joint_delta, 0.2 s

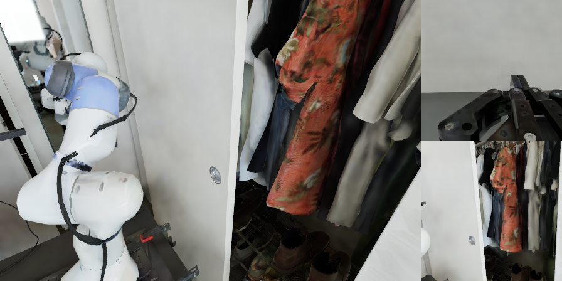R joints 57 52 40 -81 -105 89 22, 308 726 235, 95 4 -30, -29 -16 -94, 0. Camera 8 -481 737, 48 69 -54, 82 -57 0

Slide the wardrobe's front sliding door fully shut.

R546563466597413542519501
